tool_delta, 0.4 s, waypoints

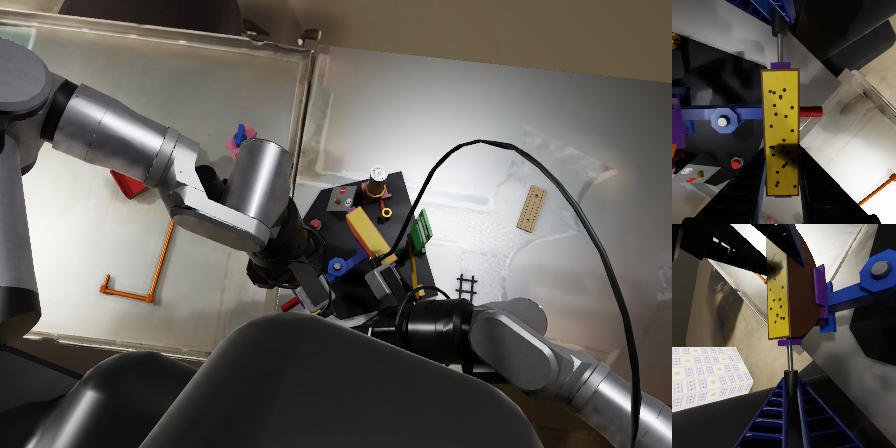R 0 834 26, -80 60 6, 57 72 41, 13. L -67 832 122, 13 97 -22, -82 -2 -57, 30. Camera 973, 0 97 25, 100 0 0

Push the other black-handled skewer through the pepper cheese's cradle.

R509501504500500500487 L500500500500500500470
